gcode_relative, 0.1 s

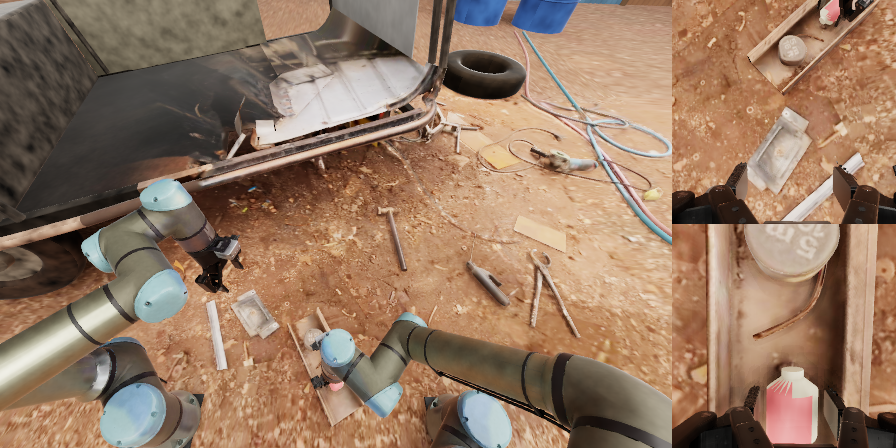R 112 -57 31, -1 0 -100, 50 -87 -1, 56. L 301 231 292, -5 -18 -98, -97 26 0, 71. Camera -60 -39 972, 64 -2 -77, 1 -100 3

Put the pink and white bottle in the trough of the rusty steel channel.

T1 G91 G1 X0.1 Y0.2 Z5.1 A0.0 B0.0 C0.0 S55.0
T2 G91 G1 X0.0 Y0.0 Z0.0 A0.0 B0.0 C0.0 S70.5
